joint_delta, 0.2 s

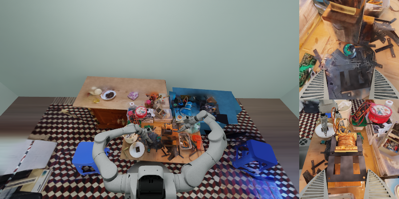R joints 63 -56 -155 -63 66 21 66, 531 -321 282, 5 57 -82, 99 -10 -1, 99. L joints -22 42 97 -102 -56 44 -18, 483 -23 130, 11 -46 -88, -97 -23 0, 112. Camera -69 18 1460, 65 -2 -76, -1 -100 2

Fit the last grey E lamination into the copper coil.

R500500500500500500500497 L531515499487488497542501
